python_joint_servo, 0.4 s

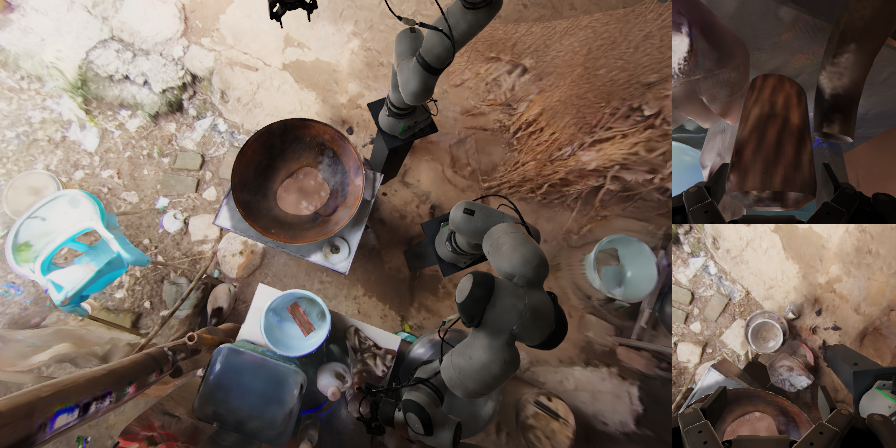R joints -15 -29 -22 -132 -11 104 63, 306 -561 501, 0 0 -100, -99 11 0, 89. L joints 46 32 -3 -112 -73 139 -55, 558 659 215, 66 -26 -71, 37 93 0, 89. Camera 493 289 1413, -7 -19 -98, -93 36 0
right.servo_j([-0.266, -0.509, -0.386, -2.301, -0.188, 1.816, 1.107])
right.gripper.move(0.089)
left.servo_j([0.807, 0.556, -0.048, -1.954, -1.280, 2.428, -0.954])
left.gripper.move(0.089)

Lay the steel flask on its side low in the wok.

left.servo_j([0.807, 0.556, -0.048, -1.952, -1.281, 2.429, -0.954])
left.gripper.move(0.049)
